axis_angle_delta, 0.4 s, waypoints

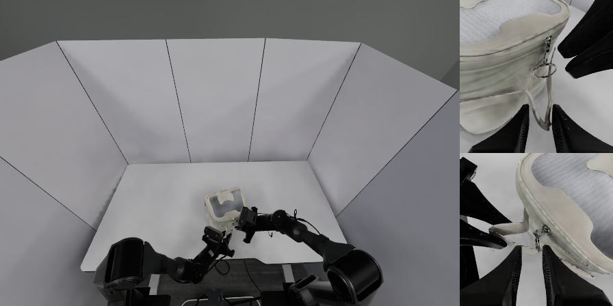R 236 -92 130, 27 64 -72, 94 -34 4, 19. L 209 -42 91, 70 -53 -48, -52 -84 16, 22. Camera -89 -34 904, 70 -3 -71, -3 -100 1

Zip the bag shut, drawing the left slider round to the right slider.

right position: 0.5 0.5 -1.1; rotation: -0.59 -0.60 -0.55 1.0; gripper: 1.9
left position: 0.0 0.1 0.0; rotation: -0.13 -0.24 0.96 0.4; gripper: 0.8
